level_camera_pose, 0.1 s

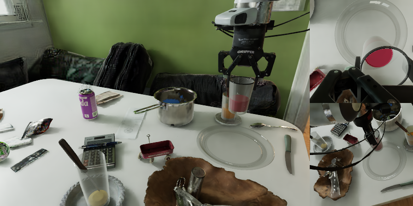R 243 215 548, 1 100 0, 90 -1 -45, 68. Camera 428, -1 43 90, 100 3 0
R561554387501600500590499455068

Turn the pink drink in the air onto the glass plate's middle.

R561552385501600500554500416028
